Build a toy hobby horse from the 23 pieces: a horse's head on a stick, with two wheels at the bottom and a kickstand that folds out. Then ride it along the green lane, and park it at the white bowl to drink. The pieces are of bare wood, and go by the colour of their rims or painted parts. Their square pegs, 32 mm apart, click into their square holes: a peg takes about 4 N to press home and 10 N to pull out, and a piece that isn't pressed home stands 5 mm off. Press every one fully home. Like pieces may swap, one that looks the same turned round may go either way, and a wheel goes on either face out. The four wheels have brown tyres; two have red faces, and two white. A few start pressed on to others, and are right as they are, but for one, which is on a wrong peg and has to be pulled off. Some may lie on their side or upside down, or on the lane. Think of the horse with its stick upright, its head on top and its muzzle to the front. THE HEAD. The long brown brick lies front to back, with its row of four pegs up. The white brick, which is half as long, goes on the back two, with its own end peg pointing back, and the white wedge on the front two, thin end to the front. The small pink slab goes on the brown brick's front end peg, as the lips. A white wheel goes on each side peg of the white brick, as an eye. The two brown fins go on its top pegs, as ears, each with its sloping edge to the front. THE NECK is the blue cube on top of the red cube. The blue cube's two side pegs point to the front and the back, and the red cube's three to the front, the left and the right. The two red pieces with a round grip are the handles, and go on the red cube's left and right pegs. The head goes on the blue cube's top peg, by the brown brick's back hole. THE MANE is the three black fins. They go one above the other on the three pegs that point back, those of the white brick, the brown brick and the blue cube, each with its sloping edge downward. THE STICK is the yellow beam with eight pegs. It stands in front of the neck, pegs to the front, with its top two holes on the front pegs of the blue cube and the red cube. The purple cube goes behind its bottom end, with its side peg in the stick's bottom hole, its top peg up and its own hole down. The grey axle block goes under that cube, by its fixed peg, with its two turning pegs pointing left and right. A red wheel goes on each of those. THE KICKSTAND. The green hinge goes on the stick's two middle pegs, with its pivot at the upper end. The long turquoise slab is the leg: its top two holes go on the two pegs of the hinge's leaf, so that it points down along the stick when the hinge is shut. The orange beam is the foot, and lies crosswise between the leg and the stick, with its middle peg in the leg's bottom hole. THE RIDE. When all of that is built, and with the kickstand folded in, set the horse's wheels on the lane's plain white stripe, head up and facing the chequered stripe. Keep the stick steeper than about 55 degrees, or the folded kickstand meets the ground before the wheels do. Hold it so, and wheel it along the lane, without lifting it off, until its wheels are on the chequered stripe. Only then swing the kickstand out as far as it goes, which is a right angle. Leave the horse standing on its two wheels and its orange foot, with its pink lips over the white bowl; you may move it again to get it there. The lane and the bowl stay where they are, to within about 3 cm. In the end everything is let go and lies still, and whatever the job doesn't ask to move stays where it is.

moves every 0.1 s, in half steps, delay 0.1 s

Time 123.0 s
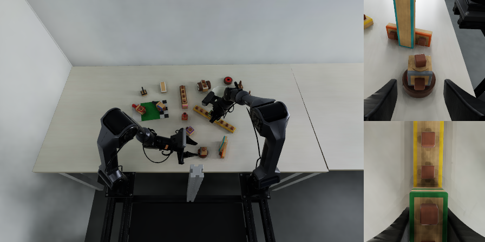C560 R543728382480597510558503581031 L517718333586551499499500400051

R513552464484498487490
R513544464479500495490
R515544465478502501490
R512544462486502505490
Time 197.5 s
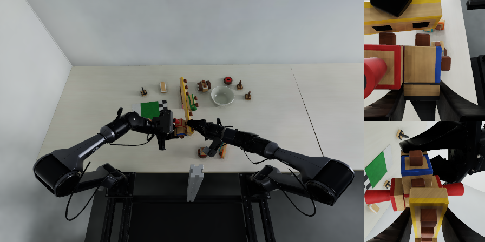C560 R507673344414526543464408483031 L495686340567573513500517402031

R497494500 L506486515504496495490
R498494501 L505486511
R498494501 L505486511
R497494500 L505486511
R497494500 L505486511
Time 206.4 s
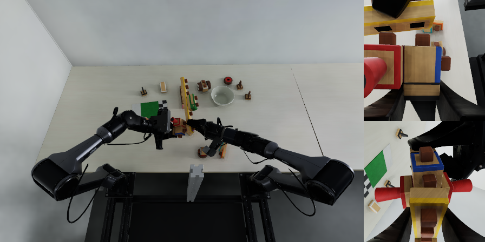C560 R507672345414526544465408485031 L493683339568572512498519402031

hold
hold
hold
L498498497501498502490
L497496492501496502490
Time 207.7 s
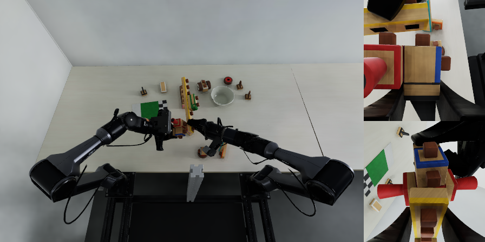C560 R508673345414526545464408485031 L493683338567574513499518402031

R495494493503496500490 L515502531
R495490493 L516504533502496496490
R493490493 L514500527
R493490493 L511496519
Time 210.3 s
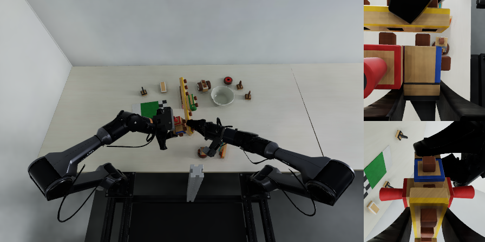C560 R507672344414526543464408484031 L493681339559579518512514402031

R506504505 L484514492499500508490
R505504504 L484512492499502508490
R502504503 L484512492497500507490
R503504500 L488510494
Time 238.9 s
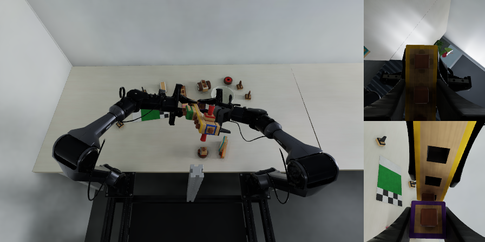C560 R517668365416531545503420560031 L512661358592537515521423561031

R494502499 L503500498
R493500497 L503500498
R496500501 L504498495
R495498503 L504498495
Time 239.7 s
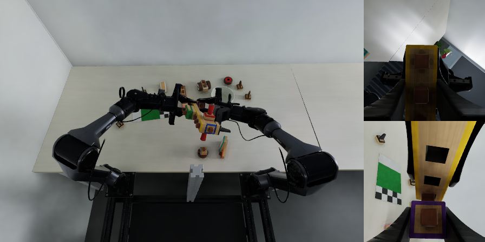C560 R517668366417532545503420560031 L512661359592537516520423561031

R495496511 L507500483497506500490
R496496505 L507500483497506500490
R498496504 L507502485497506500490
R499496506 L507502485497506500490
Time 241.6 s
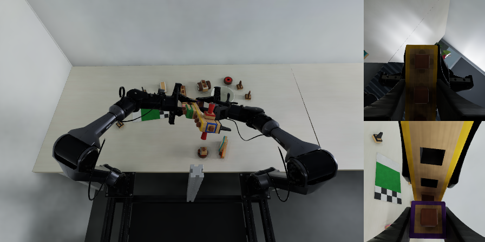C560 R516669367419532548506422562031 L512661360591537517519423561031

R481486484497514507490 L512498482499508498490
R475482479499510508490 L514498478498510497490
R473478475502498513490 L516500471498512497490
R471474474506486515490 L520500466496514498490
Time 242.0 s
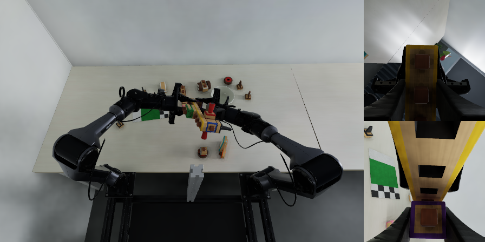C560 R515669367424532557515424563031 L512661360591537518519424561031

R471474474506482508490 L520500466496514498490
R471472474506482501490 L517500468496514498490
R473474475503492500490 L515502470499514498490
R473474475504500502490 L515502470499514498490
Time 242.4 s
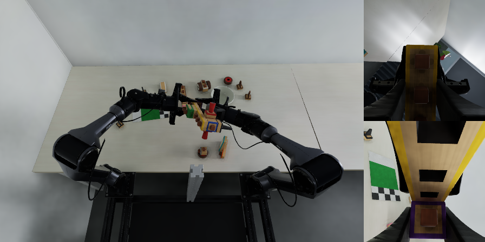C560 R515668366424533556515425564031 L512661359591537517518425563031

R474474477506498508490 L515502470500514497490
R474474481509494516490 L515502470500514497490
R481482484507490510490 L509500479502510499490
R490490490502488503490 L504498488502506499490
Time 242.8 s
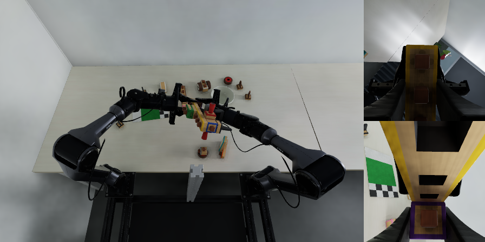C560 R515668367426531560518424562031 L512661359591537517520423561031

R503498493500492500490 L501498494500502500490
R513506498499498498490 L496498501503500500490
R510504497 L496498501
R509504499 L496500501
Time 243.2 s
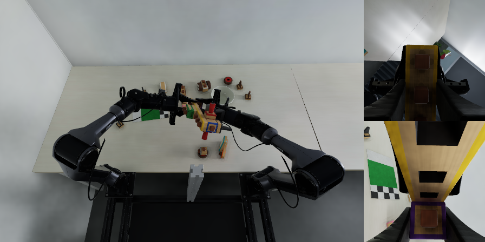C560 R515668366425532558517424563031 L512661359592536517519424562031

R509504499 L496500501
R509504499 L496500501
R509504499 L496500501
R509504499 L496500501
R507504500 L496500501
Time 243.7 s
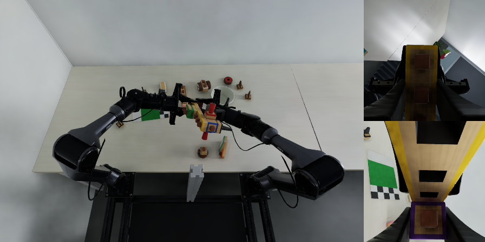C560 R515668366425531558517424563031 L512660359592536516519424562031

R507504500 L497500502
R507504500 L497500502
R506504501 L495500503
R506504501 L495500503
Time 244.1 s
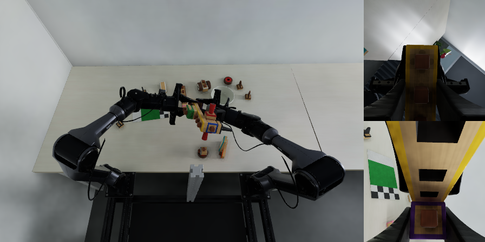C560 R515668366424531558516424563031 L512660359592536516519424562031

R504504502 L495500503
R504504502499502498520 L495500503
R504504502499502498520 L495500503
R504504502499502498516 L495500503
R498506497 L495496513
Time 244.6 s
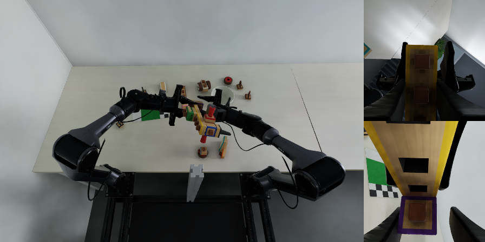C560 R516668367425531559517424563049 L512661357592537514522423560031

R497504495 L496496515499494498490
R497504495 L496496515499494498490
R497504495 L498496511499494498490
R501496487 L500498510
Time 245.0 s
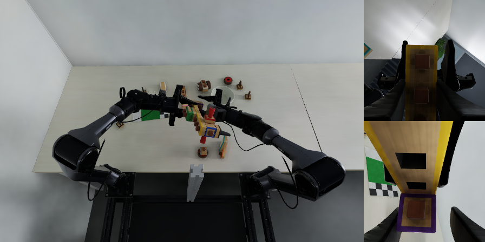C560 R517668367426532559518424563050 L512661357592537514522423560031

R506490481501496502500 L500498510
R522490472 L499498508
R538492468498498501500 L499498506
R551518479493510497500 L501498504
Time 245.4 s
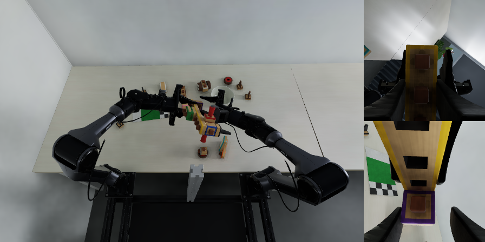C560 R520666365426531560518424562050 L512661358592537515521423560031

R559544493488520494500
R560580512484532484500
R563602526481542477500
R544588520481538469500
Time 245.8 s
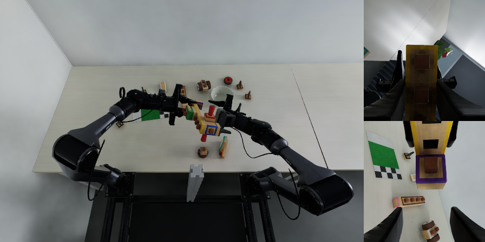C560 R529673364435538566522426564050 L512661358592537515521423560031

R524574510478530466500
R512570479466522470500
R508562463463518475500
R503546463468510483500
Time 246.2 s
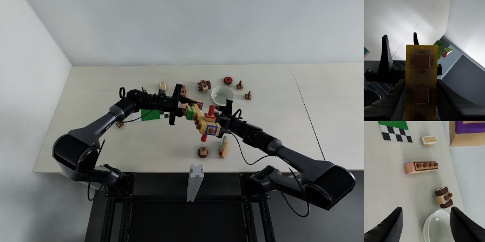C560 R534687362458559569522433571050 L512661358592537515521423560031

R499560440455502485500
R493578414440498488500
R481594393426492486500
R472598385420486483500
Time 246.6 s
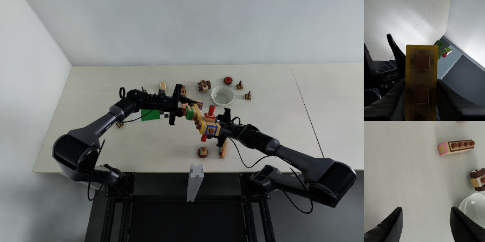C560 R535699350465581547519457588050 L512661358592537515521423560031

R468582403428482482500
R467568423436480482500
R471552449451482486500
R476540463463484489500
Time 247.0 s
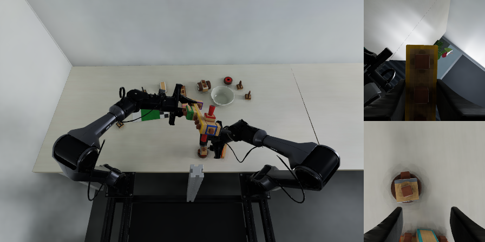C560 R531711335472596510509492599050 L512661358592536516520423560031

R485524479479490495500
R491512491490494497500
R493504497
R494502499
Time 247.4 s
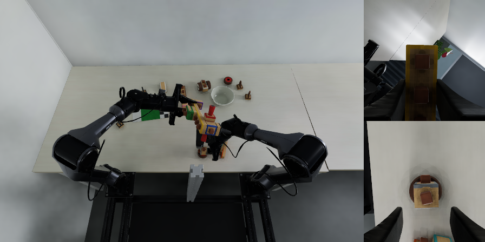C560 R530713333474597501506500600050 L512661358592536516520423560031

R494502499
R496504501
R497502500
hold
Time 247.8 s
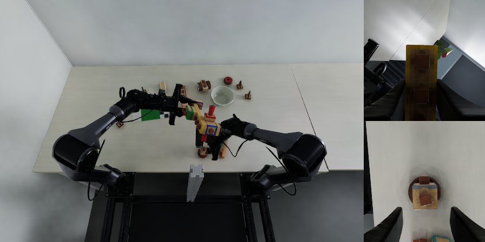C560 R529714333474597501505500600050 L512661358592536516520423560031

hold
hold
hold
R494516499500496503500
R489530498500490503500
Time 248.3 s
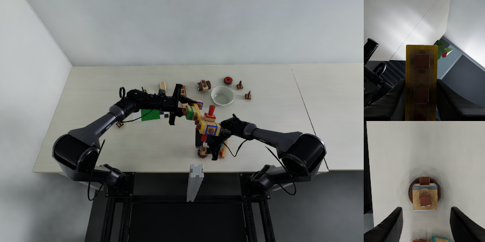C560 R529714333474597500504501600050 L512661358592536516520423560031

R486544498498492501500
R487552499
R490552500
R493546500
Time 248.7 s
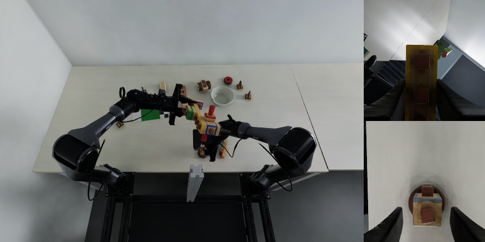C560 R526721333473596498500502600050 L512661358592536516520423560031

R497536500
R499526498
R503516498
R506510498
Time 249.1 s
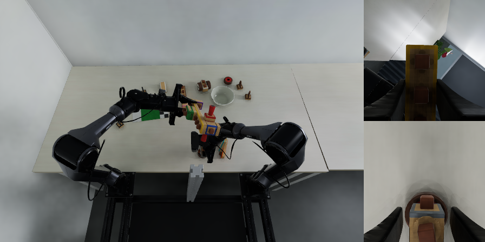C560 R525725333473596498500502600050 L512661358592536516520423560031

R508508497
R508506497
R508506497
R508506497
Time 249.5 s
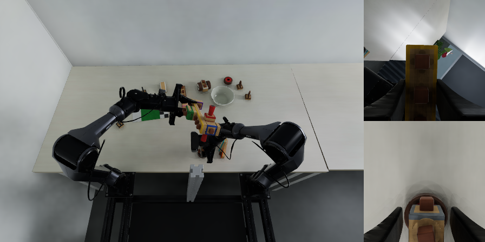C560 R525725333473596498500502600050 L512661358592536516520423560031

R506504498
R503504498
hold
hold
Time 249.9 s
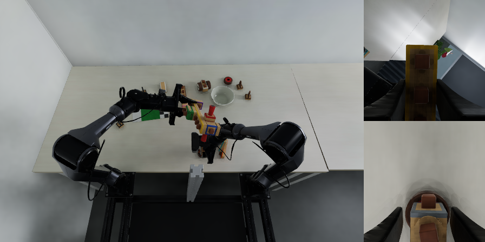C560 R525726333473596498500502600050 L512661358592536516520423560031

hold
hold
R500500500500500500460
R500500500500500500460
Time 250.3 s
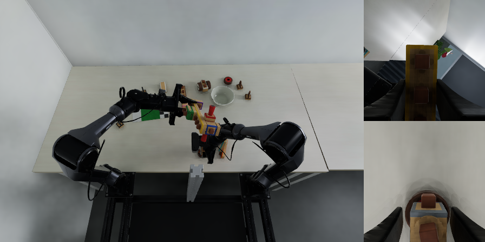C560 R525726333473596498500502600035 L512661358592536516520423560031

R500500500500500500465
R500500500500500500470
R500500500500500500470
R500500500500500500470
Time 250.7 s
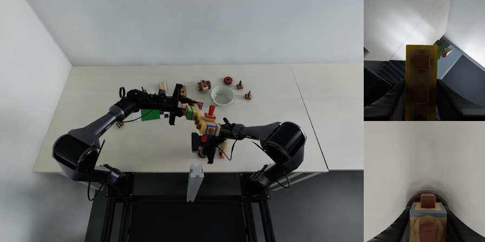C560 R525726333473596498500502600031 L512661358592536516520423560031

R500484503
R500468503
R498438504498504501490 L491500511500496500490
R496414508498506504490 L479500522502490499490
R495416513496516508490 L442496553504474499490
R497430517493526507490 L411496578508462497490
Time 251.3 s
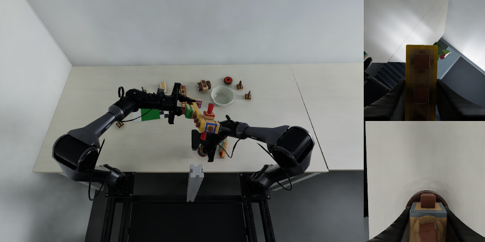C560 R525718333472596498502503600031 L510660361591536519518423561031

R497440520493534510490 L382496589512452499490
R495442523491538511490 L367496589513448501490
R493440525492540516490 L355498576516446506490
R489436525491540519490 L350500565516446508490
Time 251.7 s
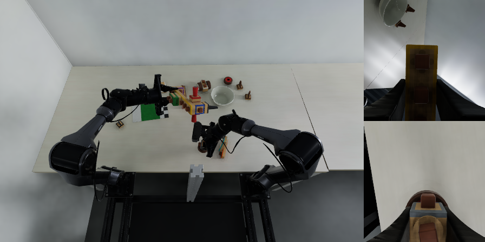C560 R524709336467594499521509597031 L488660378581534549499419559031

R487428524489540523490 L344506550519448516490
R483422524491540526490 L340510537521448522490
R479408525493540535490 L341520515523454535490
R474396526496540542490 L342528499522458548490
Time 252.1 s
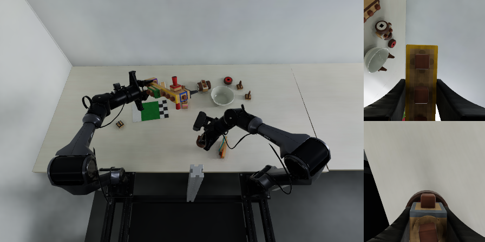C560 R522699338456590501541519590031 L461661386558534574491412548031

R470380531504536551490 L367536479523474567490
R469370532511532556490 L393544463522486583490
R470372531519526555490 L437544456519508592490
R476376532527520552490 L472542454517522596490
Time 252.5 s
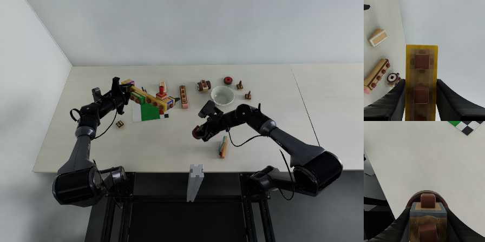C560 R517681343434573514550530581031 L441666382534542584522409536031

R488390531532518546490 L500534458516536594490
R496402530533516540490 L517530461516544592490
R504414527534514535490 L525522465519548589490
R507422524534514530490 L526518467522550590490
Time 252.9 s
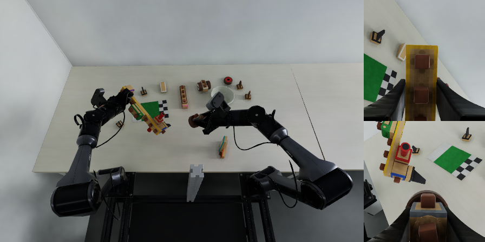C560 R515666347421552531550528582031 L444671376531550581569429517031

R511434519532512524490 L528510470525550587490
R512442516528510519490 L528504473530550587490
R509456509525506514490 L527498476533552584490
R505468504523502511490 L528494478535552583490
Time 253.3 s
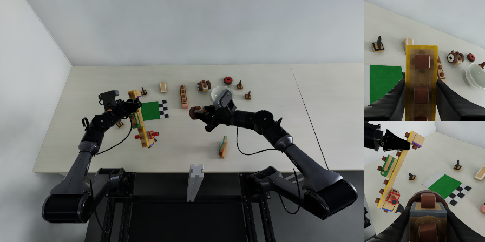C560 R515658350417538542552522583031 L450672371532553579593466485031

R495486493518494504490 L530488476539554583490
R488500486513486501490 L533484477542554580490
R475522469508474494490 L535478477547556580490
R463544455502462489490 L540476477550556577490
